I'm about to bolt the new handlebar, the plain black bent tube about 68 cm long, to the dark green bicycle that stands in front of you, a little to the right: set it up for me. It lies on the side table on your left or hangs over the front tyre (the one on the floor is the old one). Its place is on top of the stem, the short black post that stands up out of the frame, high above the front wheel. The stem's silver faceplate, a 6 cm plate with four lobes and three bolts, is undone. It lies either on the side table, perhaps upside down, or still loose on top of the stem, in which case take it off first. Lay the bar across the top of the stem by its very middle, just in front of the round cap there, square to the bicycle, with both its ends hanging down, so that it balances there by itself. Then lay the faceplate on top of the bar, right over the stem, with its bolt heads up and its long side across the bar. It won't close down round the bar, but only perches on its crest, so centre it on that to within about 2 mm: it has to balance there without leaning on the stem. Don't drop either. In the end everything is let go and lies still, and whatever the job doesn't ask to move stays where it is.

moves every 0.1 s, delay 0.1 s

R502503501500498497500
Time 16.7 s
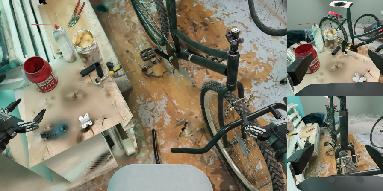C561 R586720356476526593597502525101e595726198 L393716364539526588591501459100e404736225

R503505501500496495500
R509513503499492488493
R514518504498489483493e543467505
R518522505497486479489e548463510
R518526504497485477492
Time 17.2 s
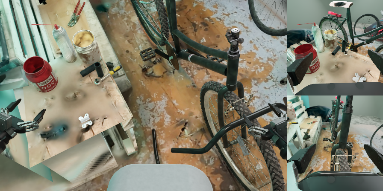C561 R589725357467534588589480541093e608717202 L393716364539526588591501459100e404736225

R520525505498485478489
R520525505497485478493
R521525506497485477490
R519524506498485477493
R519525505498485478489
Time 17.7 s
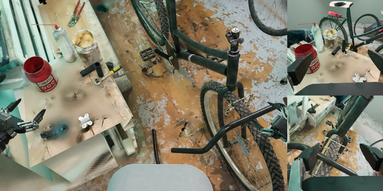C561 R597736360461549578563452561081e624704211 L393716364539526588591501459100e404736225

R518525504498484478492
R519525504498484478489
R518525504497484479492
R518525504497484479489
R518525505498483478493
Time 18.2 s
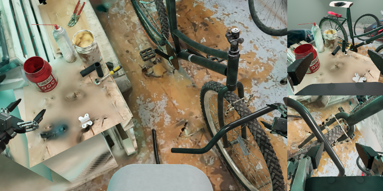C561 R605747362463566566519436575066e634691223 L393716364539526588591501459100e404736225

R517524504498484479490
R517522503498485480493
R514518503498488484492
R510515502498491488495
R507511501499494492500
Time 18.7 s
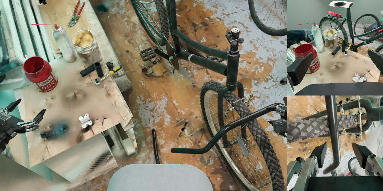C561 R613758365473579555475439575052e640679235 L393716364539526588591501459100e404736225

R504507500500496495500
R502504500500498497500
hold
hold
hold
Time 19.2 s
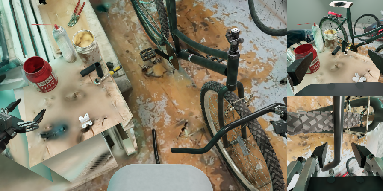C561 R614760365475580554470441574052e640676239 L393716364539526588591501459100e404736225

hold
R499506503
R498511507
R497520510499500500493
R497524511499500500493
R498524509498500499495
R499520506
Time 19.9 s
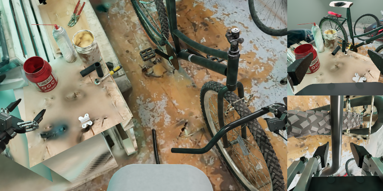C561 R612767370474580554470440574046e641667248 L393716364539526588591501459100e404736225

R499515505
R500512504
R500510504
R500508504
R500507502
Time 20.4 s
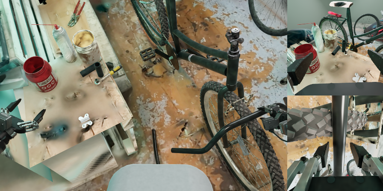C561 R610773373475581554469441574046e640660259 L393716364539526588591501459100e404736225

R500506502
R500507503
R500506504
R501504502500501500460
R501501501500501500460
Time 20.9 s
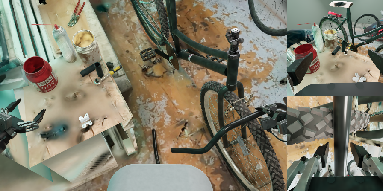C561 R610776374475581553469441575041e640659263 L393716364539526588591501459100e404736225

R500499501500500500465
R501500499500500500479
R501500499500500500479
R500500499500500500479
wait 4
R500493500 L503506500499502501500
R500486500 L506512501498504502500
R499473502 L513528501495510505491
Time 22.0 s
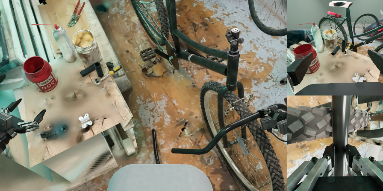C561 R611775373476582553469442576022e640659262 L393716364540527588591501458100e402735225

R497462507 L519541502493515506491e471477499
R494453514503500501490 L521551502491517507484e466473504
R493451517504500501490 L523557501490518508489
R490445521504500501490 L524558501490519508492
R489441523504500501490 L525556502490520508500
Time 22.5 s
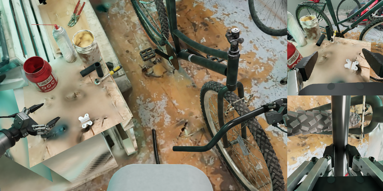C561 R610760374476582551469443577022e641662254 L404737365558542570575505434084e390726228

R487437527505499501490 L523553503490519507500e469474532
R487436527505499500490 L522550502491518507500e472474535
R488438525504499500490 L517542501492514506500
R487438523504500500490 L515535501493512504500
R488437522505500499490 L510522501496508502500
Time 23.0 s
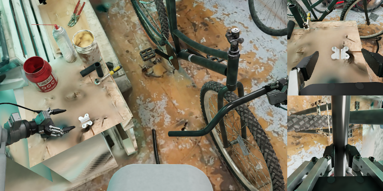C561 R605734382476581553469441575022e641658256 L415761366569558543552502414082e378716242

R488437521505499498490 L505514501498504502500e491487513
R486437520505499498490 L501506500e490484505
R486437520505499499490 L500504499
R484440525504499499490
R483443530504500499490
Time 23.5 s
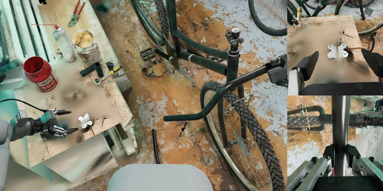C561 R598708390477580556466440572022e638647262 L417766366570561537547500412082e374712248

R481452538503500499490 Le494489502
R480462544 Le493487502
R482477545 L499502498
R483487544
R485499537
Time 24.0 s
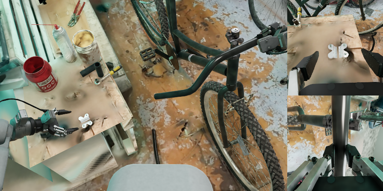C561 R589692408478579557465439571022e629632278 L417766366570561537547501412082e373709248

R486504533
R489502524 Le494489502
R492499517 Le494488502
R495494511
R496492507
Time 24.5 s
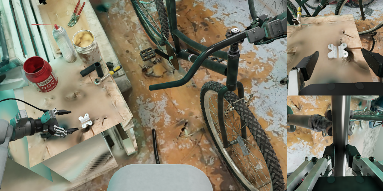C561 R584696418479580557465440572022e622630289 L417766366570561537547501412082e372707248

R497491505
R496491505
R496491505
R496491504
R498494503
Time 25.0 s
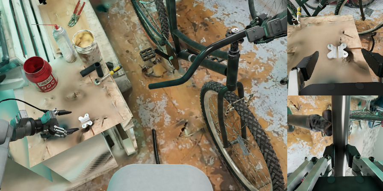C561 R584695419478579557465439571022e622630289 L417766366570561537547500412082e372706248

R499496502
R499497501
R499498501
hold
hold
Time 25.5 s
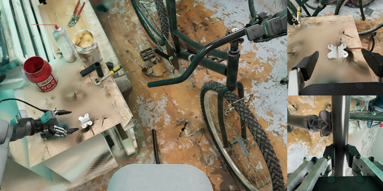C561 R583694419478578558465438571022e622630289 L417766366570561537547501412082e371706248

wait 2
R500502500
R501504501
R501506501501500501490
R501508500
R501509499
R501509500
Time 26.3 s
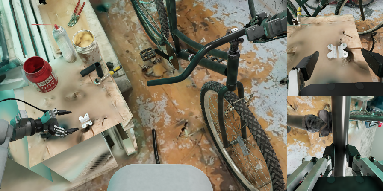C561 R583695420477577559466437569022e622631289 L417766366570561537547501412082e371706248

R501509500
R502509500
R502506500
R502505499
R502503499
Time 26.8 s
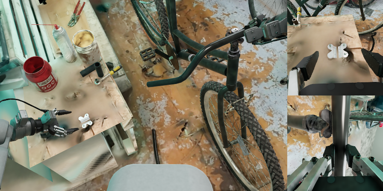C561 R583697421477577559466437570022e623631289 L417766366570561537547501412082e371706248

R502503499
R501503499
R501503499
R501502499
R501502499
R501502499
R501502499
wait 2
R500502499501500500490
R500503498
R500503498500500500521
R500502498499500500521
R500502499499500500519
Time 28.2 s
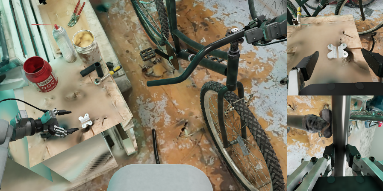C561 R583697420477576560467436569029e623632289 L417766366570561537547501412082e371706248

R500502499500500500507
hold
hold
hold
hold
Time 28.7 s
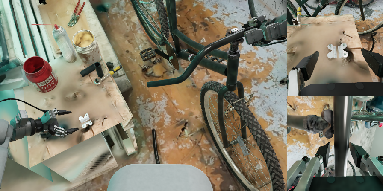C561 R583698420477577560466436569042e624632288 L417766366570561537547501412082e372706248

R502495496
R503490492
R504480485 L502504502
R505474479 L505509504e501502506
R504477484 L504509504e501501505
R500479483500500500516 L507515506
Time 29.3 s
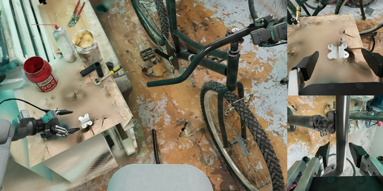C561 R586691414477577560467436569042e626631282 L418768367570561537547501411082e372707249

R498481479500500500516 L509518509
R498480480501499500512 L511519508500500499500
R498487487 L507512506
R497489490500500500510 L504508504
R498490489500500500510 L502506503
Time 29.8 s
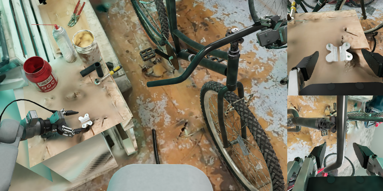C561 R586683406477577560467436569058e629631275 L422775370571560537546500411082e374712252

R498490490501500500507 L502505502
R498492492 L502504502
R498494493 L502504502
R499494495 L502504502
R499494495 L502504502
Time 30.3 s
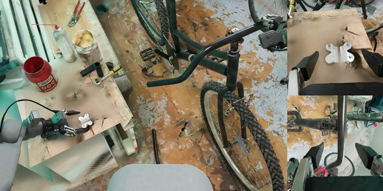C561 R586680402477577560467436569066e630632272 L423777370571560537546500411082e375713253

R499494494 L503505503
R499495495 L503506502
R499497497 L502504501500499500460
R499498499 L500501501500499500460
L500500500500500500460
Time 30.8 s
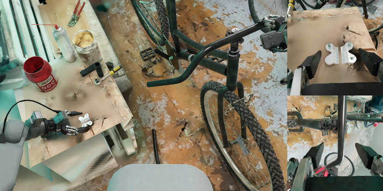C561 R586678400477577560467436569066e631632271 L424779371570560538547500412058e376714254

L499500501500500500460
L499500501500500500460
L500500501500500500460
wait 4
R494500497499498503500 L500492500
R489501494498497507500 L500484500
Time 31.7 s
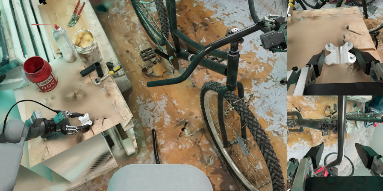C561 R585678400476576560467436569066e631633270 L424779371570560538547500412058e376714254

R478502487496496514500 L504464500
R469504482494495519500 L508450499
R461504478493493523500 L520448498500500489490
R458505476492492525500 L530454497498499477490
R458506475491492525500 L537464495495498472490
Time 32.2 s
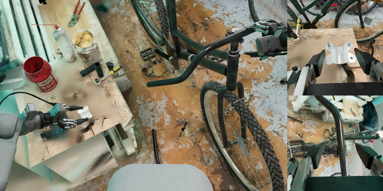C561 R569677391448569549480434572066e634638270 L430759371576553537547494412058e374710252

R457506475492492525500 L540463496495497472490
R457506475490492525500 L542460496496498471490
R457507475488492524500 L543460494496498471490
R458507476487492523500 L543460495495498471490
R458506476487491523500 L543459495495498472490
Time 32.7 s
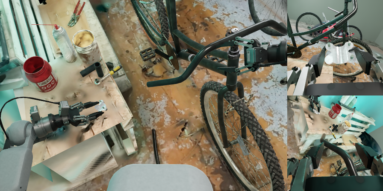C561 R545678377413541527499445583066e636646272 L453737369592507539538461416058e386726248

R459507478487492522500 L542459496496498472490
R460508479487492521500 L542460495496498471490
R467507482490494517500 L540463495493500472490
R474507485492495513500 L539465495489503474490
R483503490495497509500 L536465496487506476490
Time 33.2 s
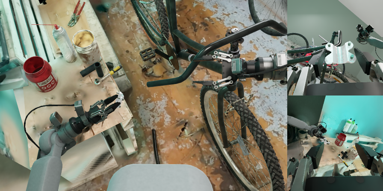C561 R529679367402515511504461592066e634650278 L471720368586470542517440422058e402740244

R488504493496498505500 L535465496486508476490e519511502
R495501498498499503500 L535466497486508476490e515508502
R497501499e501508502 L537469496485509477490
Re502509500 L536469496485509477490
L534467497486508476490e523510500
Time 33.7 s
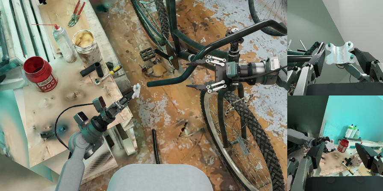C561 R524680365401508507504465594066e634653281 L489702368571445544474422444058e417747244

L533467497485508476490e518507501
L536469496485510477490
L534468495486509478490
L531469497487507479490e523506503
L524474497489506482490e509503507
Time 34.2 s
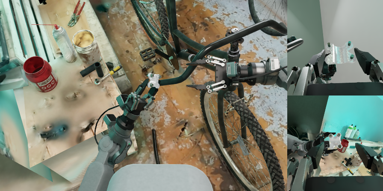C561 R524680365401508507504465594066e634654280 L502688368553433552440427467058e429752244

L523480496492506486490
Re502507499 L515486497495504491490
Re502508499 L510490497497503494490e493499511
L504495499498501497490e485498511
L505498497
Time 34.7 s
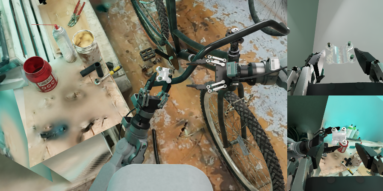C561 R524680365401508508504465594066e635655280 L510681368543430557425437479058e432753247

L502499498
hold
hold
hold
hold
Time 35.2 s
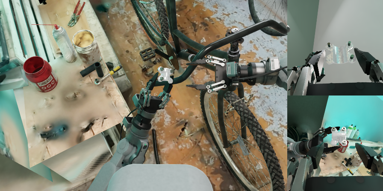C561 R524680365401508507504465594066e635655280 L511680368543430557425437480058e431752248

hold
hold
R495500501
R489501501
R482501502
R479502501
